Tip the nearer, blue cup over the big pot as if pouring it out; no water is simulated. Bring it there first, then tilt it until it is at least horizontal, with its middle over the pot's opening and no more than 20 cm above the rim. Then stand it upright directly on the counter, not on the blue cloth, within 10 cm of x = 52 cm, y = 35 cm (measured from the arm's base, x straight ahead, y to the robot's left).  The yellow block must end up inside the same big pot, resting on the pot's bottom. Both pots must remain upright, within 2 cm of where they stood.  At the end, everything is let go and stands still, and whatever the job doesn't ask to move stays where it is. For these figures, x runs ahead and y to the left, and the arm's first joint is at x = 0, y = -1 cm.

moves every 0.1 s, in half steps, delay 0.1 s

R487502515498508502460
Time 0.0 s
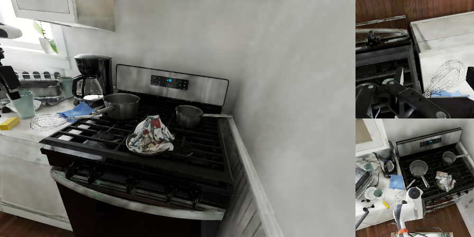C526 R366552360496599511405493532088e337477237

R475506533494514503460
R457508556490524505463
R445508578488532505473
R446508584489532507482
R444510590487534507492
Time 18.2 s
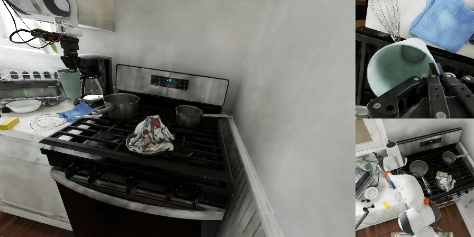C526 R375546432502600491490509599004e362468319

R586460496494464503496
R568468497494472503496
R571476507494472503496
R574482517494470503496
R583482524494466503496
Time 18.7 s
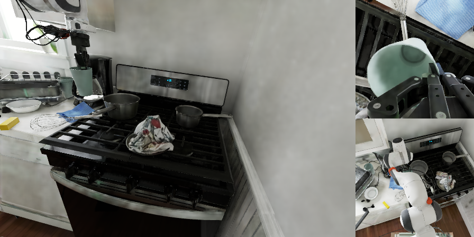C526 R388541433504600492474509596004e365469321

R568484522494474503496
R571486525494474503496
R569488527494474503496
R567486528496474504496
R563488524496476504496
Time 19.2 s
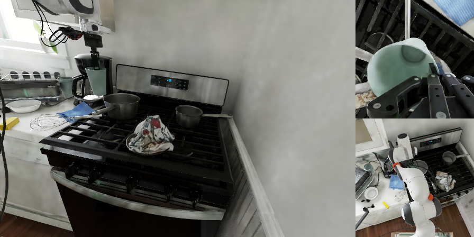C526 R403541438506599492459510591004e370474327

R548488517496482504496
R539488512494484503496
R533486511494486503496
R529486507496486502496
R529486505496488504496
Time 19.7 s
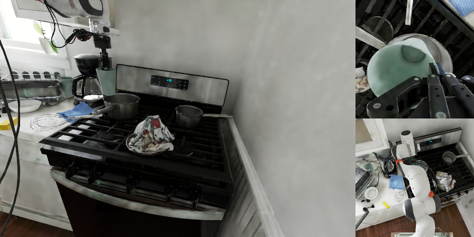C526 R409541442506599492452510587004e373478332

R526488503496488504496
R526488501496488504496
R526488501496488502496
R524488500496490502496
R518488496496492502496
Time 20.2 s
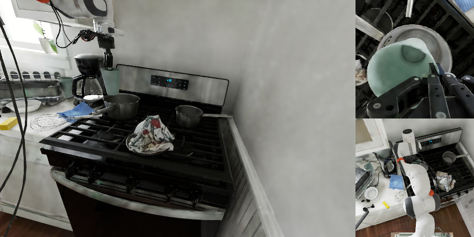C526 R413540444507599492449510585004e375481335

R511488493496494502496
R509488491496494502496
R507488489494494503496
R507488489494494505496
R505490493496496504496
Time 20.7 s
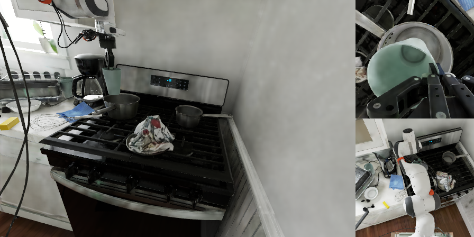C526 R414540444507599491447511584004e375482336

R504494498
hold
R496502500
R494502501
R494500501
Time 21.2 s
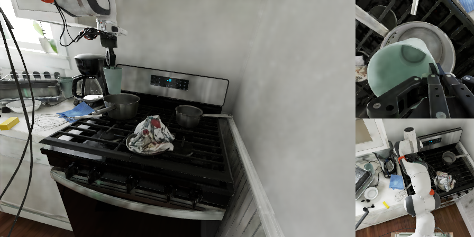C526 R416539443505599490446511583004e376483337

hold
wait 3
R502496498506500503496
R504492498513500507496
R506484495526500516496
R507478493536500523496
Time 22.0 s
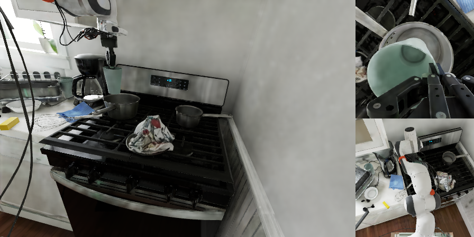C526 R416538444503600492446508583004e377482335

R509476485543500526496
R510476477545500526496
R507480471545500526496
R503484470545500526496
R503490470545502526496
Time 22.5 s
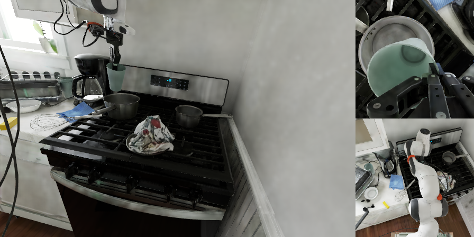C526 R419532445482596521447473580004e379474323

R505492469545504526496
R507494471546504524496
R511496471546504524496
R513496471544506524496
R515498470544508524496
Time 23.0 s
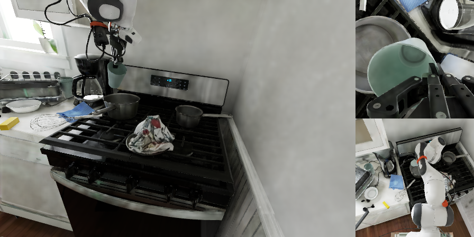C526 R420530443465583543453444569004e378469313

R517500472544508524496
R519502472544508524496
R521504472543510524496
R521506472543510524496
R519508472543510524496
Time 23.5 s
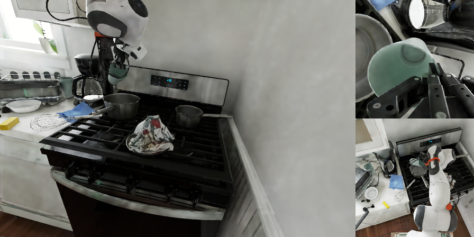C526 R423528441450556566468417546004e379468308

R517508470541508526496
R517510470541506528496
R519512472541506528496
R524516476541506530496
R524518478541504530496
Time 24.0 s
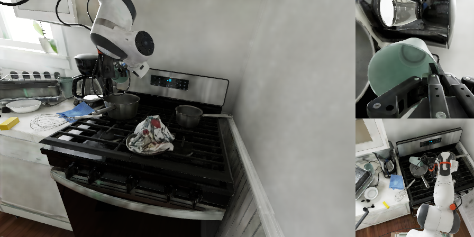C526 R425528439444530577482404524004e382468307

R520518482528504521496
R521518486528506521496
R519516488530506523496
R515512489524506520496
R515518487522506518496
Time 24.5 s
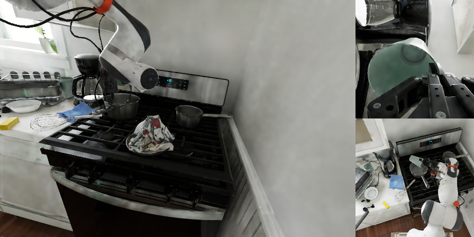C526 R427530437441501581498400500004e390473309

R515518487520506518496
R513514489513506515496
R511514491507506509496
R509510491503506506496
R507506491500504504496
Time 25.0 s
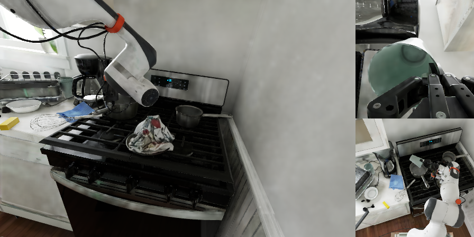C526 R428531436441490580504400491004e394476310

R507504491498504504496
R507506493498506504496
R507506493498506504496
R503508494
R499506494
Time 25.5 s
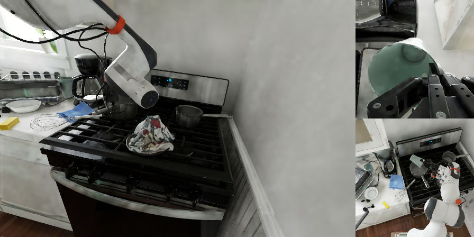C526 R429531436442489581506401490004e395476310

R498504496
hold
hold
hold
hold
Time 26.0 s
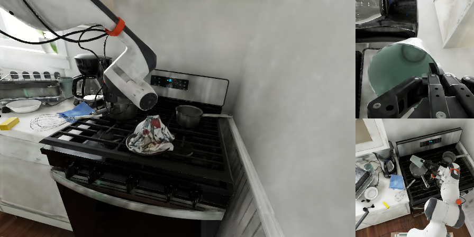C526 R429532435443488581507401491004e395476310

hold
hold
R502504502
R502504504
R500502504
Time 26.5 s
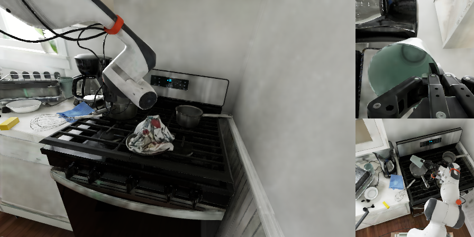C526 R429532435443489582506401491004e394475309

R500502504
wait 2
R496498504491500495496
R496496504485500491496
R490492503474500484496
R486490499464498479496
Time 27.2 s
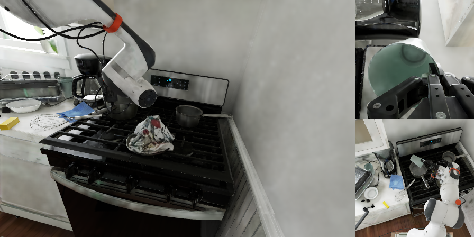C526 R429532436445494583502400495004e391473309

R482488498456498476496
R482486498451498475496
R482488500449500473496
R484490502449500473496
R486494503451502473496
